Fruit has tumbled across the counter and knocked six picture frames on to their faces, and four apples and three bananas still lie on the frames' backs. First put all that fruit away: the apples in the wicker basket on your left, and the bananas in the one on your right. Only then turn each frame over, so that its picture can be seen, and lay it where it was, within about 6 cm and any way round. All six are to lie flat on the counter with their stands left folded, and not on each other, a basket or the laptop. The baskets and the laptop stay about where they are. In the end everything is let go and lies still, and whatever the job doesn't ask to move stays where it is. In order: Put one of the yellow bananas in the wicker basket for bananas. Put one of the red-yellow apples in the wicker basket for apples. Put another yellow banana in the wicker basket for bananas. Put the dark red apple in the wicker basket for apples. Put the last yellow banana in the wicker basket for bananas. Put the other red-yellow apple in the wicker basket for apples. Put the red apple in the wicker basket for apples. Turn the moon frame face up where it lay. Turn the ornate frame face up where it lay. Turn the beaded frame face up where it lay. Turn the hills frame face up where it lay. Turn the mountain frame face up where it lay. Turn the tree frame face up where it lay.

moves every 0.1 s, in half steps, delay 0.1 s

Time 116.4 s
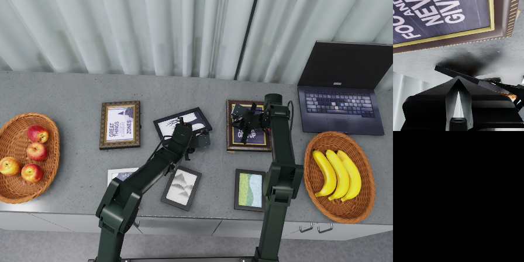C564 R546765382431569523467499406000 L505769377528563573484428568050

L515540481489502489515
L515542479491502491512
L517532479493502491505
L522512475497502492500
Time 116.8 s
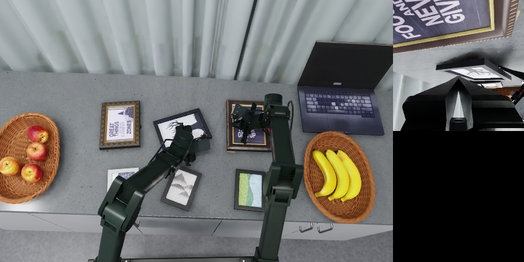C564 R546765382431569523467499406000 L506777373529567569483433572069

L520498471501502492500
L515494479500502494500
L511490493500500494500
L506494500
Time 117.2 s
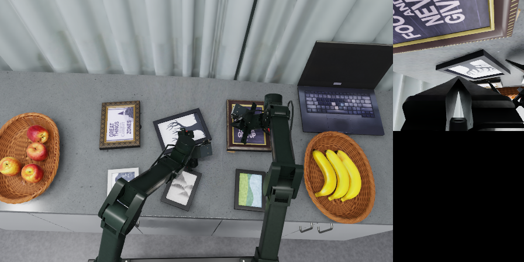C564 R546765382431569523467499406000 L508777369531566568483433573069

L506496500
L506496498
L506496498
L506496498
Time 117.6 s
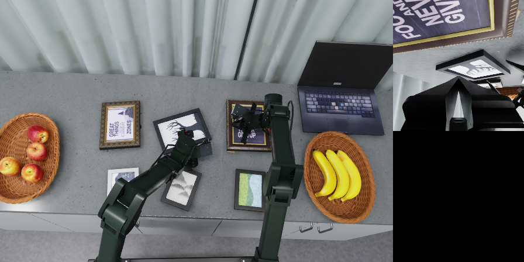C564 R546765382431569523467499406000 L508777370530566568482433572069

L504496500
L504498500
hold
hold
R508472495502520500515 L504466494500498496500
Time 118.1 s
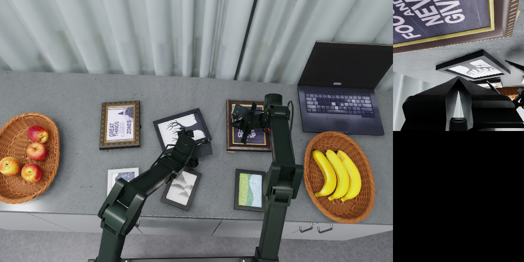C564 R546765382431569523467499406000 L508777370531566568481434572069

R517446487506538500515 L505436486500492494500
R552430467514570503536 L454424495506464476505
R584438448518592503526 L399436505507436458505
R607448435518600505532 L356456498505426454506
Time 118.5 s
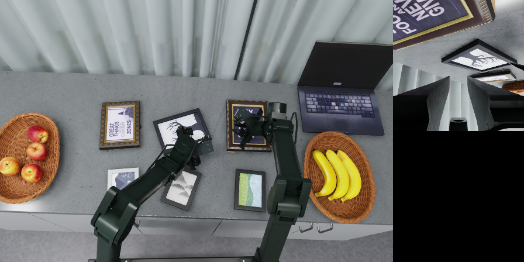C564 R551756371442567547438501422037 L503765368528560575461436566073

R615450434520598505520 L347458486507428456500
R615454428518594505527 L354458470509438460500
R613456424516590505518 L356462464509442462500
R616456420516586505521 L355468458506444466500
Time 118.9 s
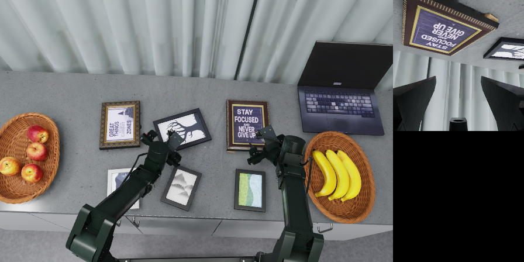C564 R571748355478560577405505469071 L475757363509552585423449539076

R616458414516584505513 L355468454506446466500
R616460410514582503507 L355472446506450468506
R617460408514580503500 L358474442504452470506
R600466419512568503500 L362478438502454470505
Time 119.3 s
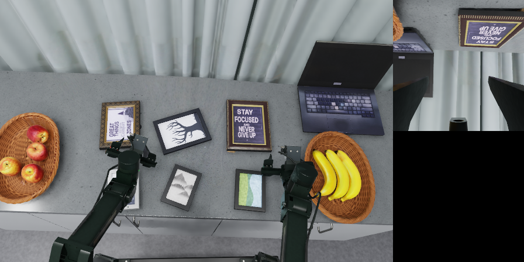C564 R590741337516553584402503517083 L448749354491547588406466508081

R583472429510556503500 L366478435502456470500
R549482461506534502500 L367480429502458472500
R525490484504518500500 L371482427502458472500
R510492497502508498500 L375484421502460472500
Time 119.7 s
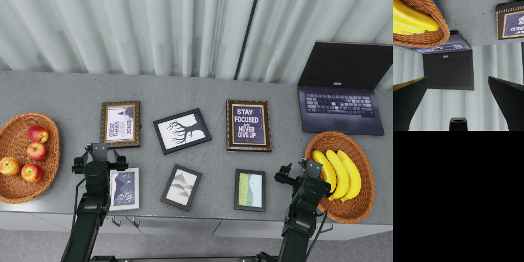C564 R599739329533551579408500539083 L422743342475547585403484480083

R510490499502506496500 L379484416502462474500
R510490499502506496500 L399486421499470478500
R510490501504504498500 L419488430499476480500
R508490501 L459492461499488488500
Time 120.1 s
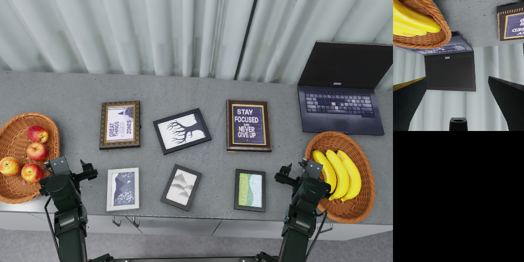C564 R600739328535551579408500540083 L401739328463550578409499458083

R504490502 L487498485498496496500
R502494502
hold
hold
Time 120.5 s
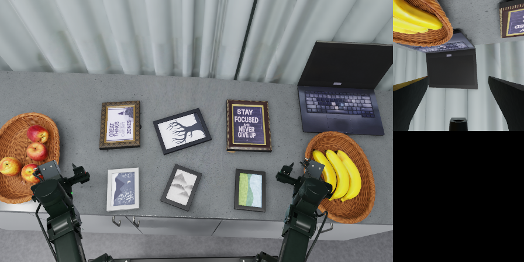C564 R601738329536550579409500541083 L400739326463551578410501457083

hold
hold
hold
hold
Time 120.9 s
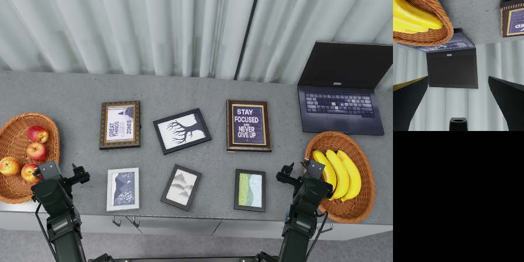C564 R601738328536550579409500541083 L400739326463551577410501456083

hold
hold
hold
hold
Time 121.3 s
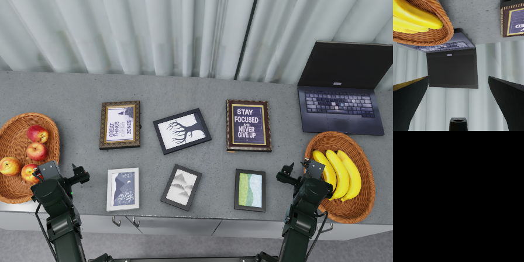C564 R601738328536550579409500541083 L400739326463551577410501456083

hold
hold
hold
hold
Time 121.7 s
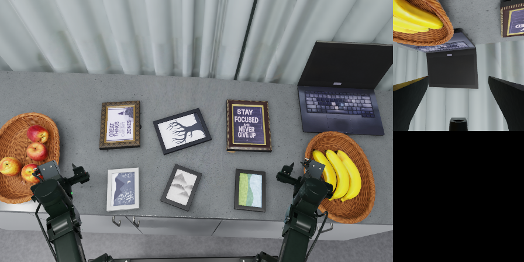C564 R601738328536550579409500541083 L400739326463551577410501456083

done
